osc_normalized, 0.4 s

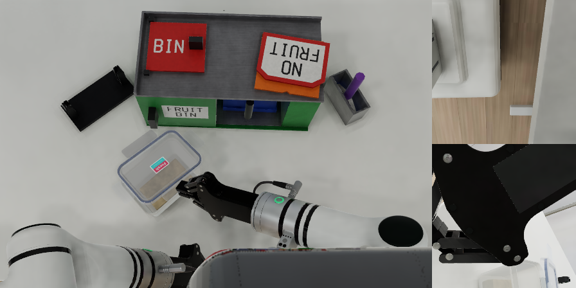R 262 89 101, 36 81 -47, 47 28 84, 5. L 133 55 63, 1 -48 -88, 100 2 0, 0. Camera 101 44 791, 32 -1 -95, -2 -100 0

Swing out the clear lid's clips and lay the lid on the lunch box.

[-0.110, 0.001, -0.022, -0.026, -0.040, 0.013, 1.00, 0.000, 0.000, 0.000, 0.000, 0.000, 0.000, 1.00]
